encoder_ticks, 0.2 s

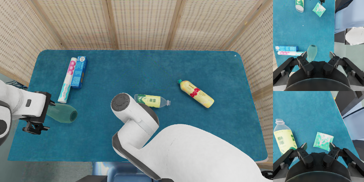R joints 3 10 30 -142 -20 140 117, 369 -30 86, -7 -20 -98, -92 39 -1, 85. L joints 3 -32 11 -149 1 117 58, 360 322 297, 0 -8 -100, -100 4 0, 85. Camera 244 -20 890, 36 1 -93, 2 -100 0
2079,2164,2388,431,1826,3636,3377,85,2077,1684,2169,348,2064,3382,2707,85

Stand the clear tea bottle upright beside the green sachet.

2019,2101,2389,394,1889,3679,3226,85,2085,1765,2219,401,2075,3401,2786,85
